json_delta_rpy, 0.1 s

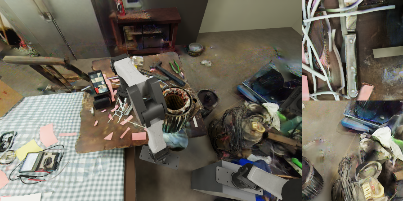R 310 -308 211, 70 -27 -66, -36 -93 1, 47. L 200 432 116, -1 -1 -100, -19 -98 1, 35. Camera -122 191 728, 51 15 -84, 27 -96 -1

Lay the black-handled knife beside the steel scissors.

{"left": {"position": {"x": 0.5, "y": 0.5, "z": -13.4}, "rotation": {"roll": 0.0, "pitch": 0.0, "yaw": 0.5}}}
